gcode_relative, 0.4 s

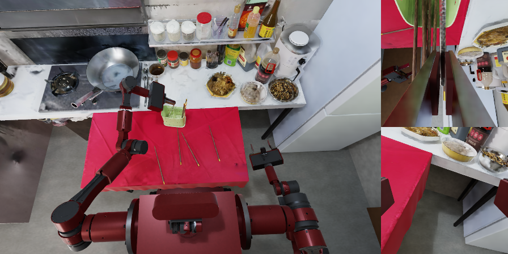R 386 -423 131, 92 0 -40, 13 -95 28, 92. L 641 74 223, -4 -80 -60, 100 -7 3, 4. Camera 18 -21 1273, 40 0 -92, -4 -100 -2

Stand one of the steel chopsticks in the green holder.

T2 G91 G1 X1.5 Y1.6 Z1.4 A-0.2 B0.3 C0.3 S17.3
